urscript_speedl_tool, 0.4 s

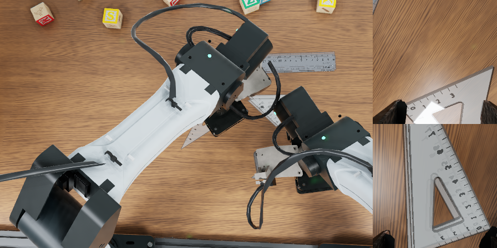R 130 826 38, -1 100 -3, -13 3 99, 67. L -32 776 132, -2 100 0, 55 1 -83, 55. Camera 851, -11 99 13, 99 11 0

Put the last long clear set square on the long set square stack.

speedl(in_tool([-0.062, 0.066, -0.107, -0.02, 0.02, 0.28]), a=5) # right
rq_move(89) # right
speedl(in_tool([0.000, 0.001, 0.002, 0.00, -0.01, 0.00]), a=5) # left
rq_move(130) # left
